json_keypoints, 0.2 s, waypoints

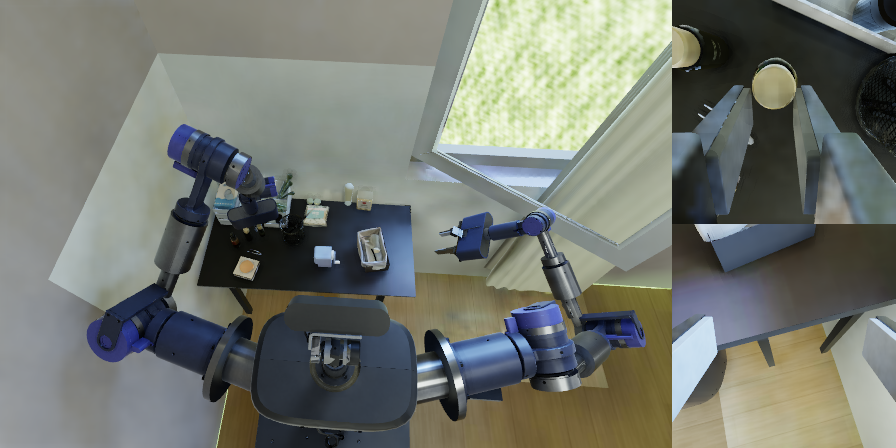R 437 -332 164, 17 63 -76, 96 -26 0, 65. L 486 315 107, 17 5 -98, 37 -93 1, 18. Camera -174 -6 1301, 50 3 -86, 7 -100 0
{"right": {"points": [416.1, -407.1, 255.0, 396.0, -320.4, 164.0, 477.7, -342.7, 164.2]}, "left": {"points": [465.6, 308.8, 225.1, 492.8, 297.3, 107.3, 478.5, 332.7, 106.7]}}

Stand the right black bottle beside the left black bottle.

{"right": {"points": [416.2, -407.1, 255.2, 396.2, -320.5, 164.2, 477.7, -342.7, 164.3]}, "left": {"points": [461.4, 313.2, 202.3, 485.5, 308.1, 84.2, 476.6, 330.3, 83.9]}}
